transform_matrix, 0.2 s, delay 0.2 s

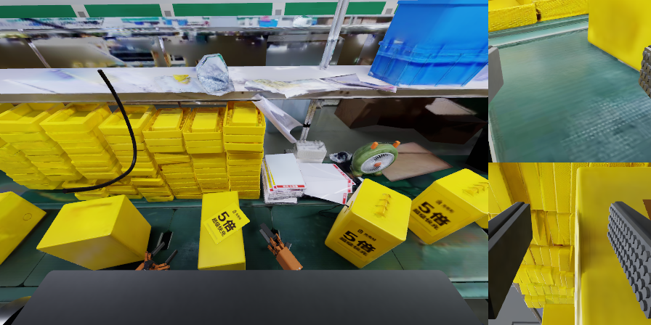R 350 -75 232, 83 55 0, 1 -1 -100, 43. L 325 352 95, 88 -42 -21, -44 -90 -1, 71. Base. Camera 54 0 921, 71 1 -70, 0 -100 -1
right matrix: 0.555 0.006 0.832 0.350 -0.832 -0.006 0.555 -0.075 0.008 -1.000 0.002 0.232; gripper: 0.043
left matrix: 0.189 -0.436 0.880 0.325 -0.098 -0.900 -0.425 0.352 0.977 -0.005 -0.213 0.095; gripper: 0.071
base: 0.000 0.000 0.000

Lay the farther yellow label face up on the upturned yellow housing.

right matrix: 0.551 0.008 0.835 0.348 -0.835 -0.005 0.551 -0.091 0.008 -1.000 0.004 0.239; gripper: 0.073
left matrix: 0.188 -0.436 0.880 0.325 -0.097 -0.900 -0.425 0.352 0.977 -0.006 -0.211 0.095; gripper: 0.073
